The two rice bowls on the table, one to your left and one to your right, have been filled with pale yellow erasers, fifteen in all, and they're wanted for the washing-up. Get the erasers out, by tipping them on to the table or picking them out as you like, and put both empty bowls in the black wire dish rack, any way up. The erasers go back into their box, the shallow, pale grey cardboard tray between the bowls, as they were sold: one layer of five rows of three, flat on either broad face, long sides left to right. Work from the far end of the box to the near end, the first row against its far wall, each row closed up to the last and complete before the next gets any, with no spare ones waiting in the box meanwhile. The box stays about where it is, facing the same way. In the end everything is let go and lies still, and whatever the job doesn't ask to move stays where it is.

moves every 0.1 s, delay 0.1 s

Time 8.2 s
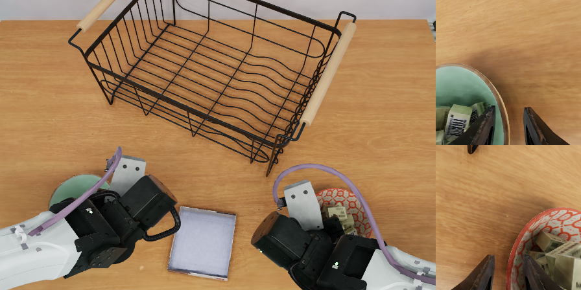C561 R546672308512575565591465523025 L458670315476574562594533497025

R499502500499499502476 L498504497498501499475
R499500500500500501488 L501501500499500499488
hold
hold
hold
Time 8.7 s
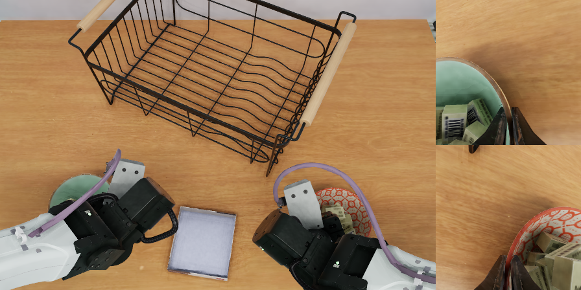C561 R546672308511576564591466524005 L458671315476575561594534495006

R500489500499502502496 L499490499499499498496
R502477499498505504496 L498479499499497498496
R510470499492517509496 L491472494494487492496
R517463500488529513496 L484465492491477488496
R524467502486538515496 L479466491489468483496
R529476497483542515496 L474474486487464482496
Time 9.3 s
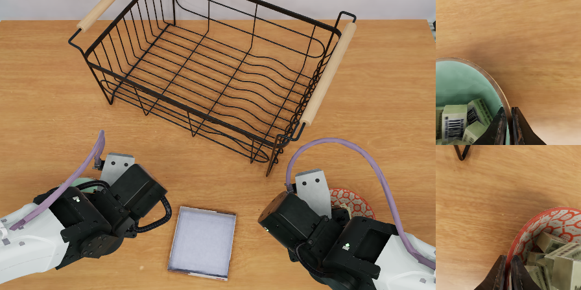C561 R547668308511581557596475516005 L456668313477581554596527501006

R533487491481542515496 L471484480484463482496
R532490489479543515496 L472489477482463482496
R529491488479543516496 L475488478482463481496
R525488490479542517496 L478486479483463480496
R519489490482536515496 L484486482486469482496
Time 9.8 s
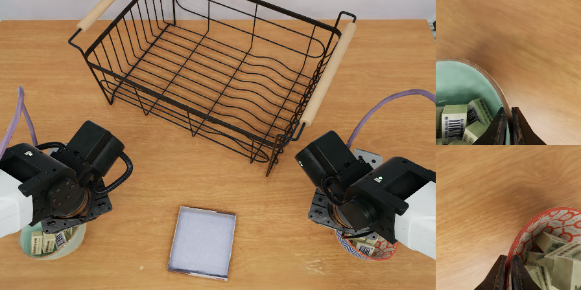C561 R558662309515595529592497461005 L445663309480595523588507546006

R515489489483530513496 L488486483488474485496
R507491488488518508496 L496487487493485490496
R503492489491510504496 L501488491496492494496
R501492491495504501496 L503488495498496497496
R501492494496502500496 L502488497
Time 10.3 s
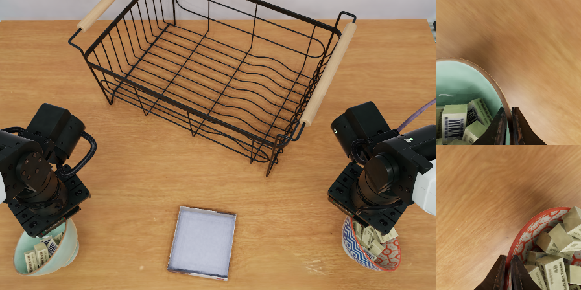C561 R563661308507599512576502436005 L441662305491599509574501567006

R501492496497502499496 L501488498
R502491496497501498496 L500489499
R502493496498501498496 L500491499
R503496496 L499494498
R503500495 L499497498
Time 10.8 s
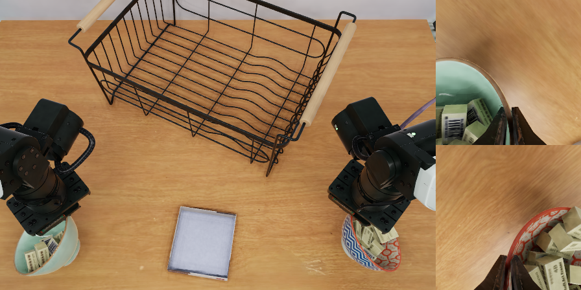C561 R563659308507599510575502434005 L441660305492599508573500569006

R503500497
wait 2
R501499502
R501499502
R501500502
R501500502
